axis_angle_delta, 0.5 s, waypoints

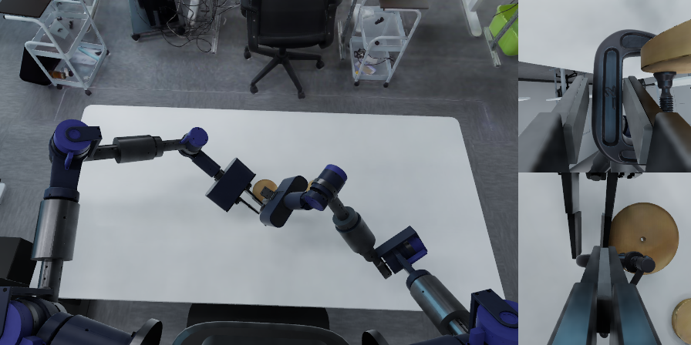R 425 -2 187, 31 37 -88, 86 -50 10, 0. L 429 22 116, -43 -76 -49, 83 -54 11, 23. Camera 17 15 1236, 44 1 -90, 5 -100 1

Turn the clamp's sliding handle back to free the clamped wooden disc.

right position: -0.5 -2.5 -0.3; rotation: -0.87 0.29 0.40 0.4
left position: -0.3 0.0 -0.2; rotation: -0.52 0.79 -0.33 0.4; gripper: 0.0
